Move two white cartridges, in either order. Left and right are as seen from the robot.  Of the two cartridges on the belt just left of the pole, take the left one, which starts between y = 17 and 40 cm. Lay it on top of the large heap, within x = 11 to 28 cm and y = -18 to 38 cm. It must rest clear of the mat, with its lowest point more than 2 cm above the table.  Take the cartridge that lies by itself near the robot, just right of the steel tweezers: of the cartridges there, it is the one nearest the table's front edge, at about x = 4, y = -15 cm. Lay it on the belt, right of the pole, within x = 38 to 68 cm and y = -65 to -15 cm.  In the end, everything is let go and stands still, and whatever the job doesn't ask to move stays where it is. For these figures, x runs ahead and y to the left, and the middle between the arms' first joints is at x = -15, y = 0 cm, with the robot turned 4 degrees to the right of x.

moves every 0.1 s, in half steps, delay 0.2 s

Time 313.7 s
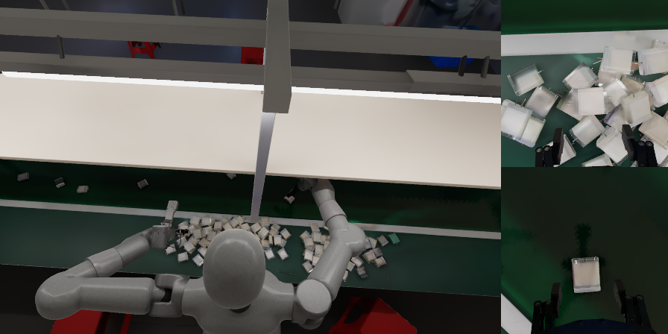C556 R556820421475594523566500575058e585736330 L410808358501591542600500497063e364708279

hold
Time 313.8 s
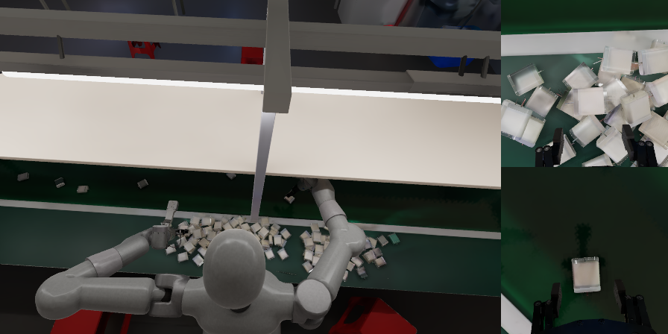C556 R556820421475594523566500575058e585736330 L410808358501591542600500497063e364708279

done
